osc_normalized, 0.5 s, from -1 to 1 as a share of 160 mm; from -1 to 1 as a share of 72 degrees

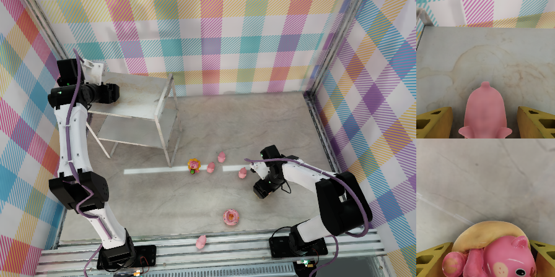R 228 -230 16, 10 8 -99, 56 -83 -1, 60. L 491 345 349, 76 -14 -64, -19 -98 0, 52. Camera -161 28 977, 56 -3 -83, -6 -100 0

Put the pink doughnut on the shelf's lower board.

[0.000, -0.007, 0.006, -0.005, 0.003, -0.029, 0.04, -0.154, -0.099, 0.271, 0.010, -0.082, -0.054, -0.12]
